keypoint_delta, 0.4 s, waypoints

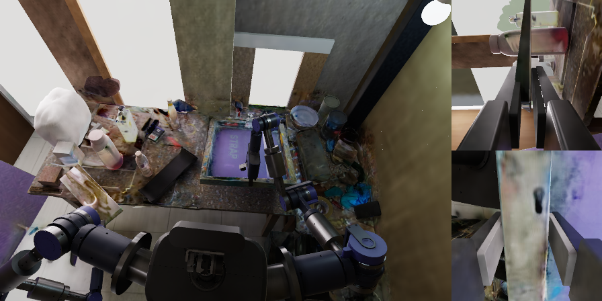R 138 1132 545, -2 93 -36, 5 36 93, 31. L -541 1226 368, -12 -3 99, -5 100 2, 7. Camera 1371, 2 85 53, 100 -2 0

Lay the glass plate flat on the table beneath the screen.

R500499501500508519499493481 L577487429546499501546513503
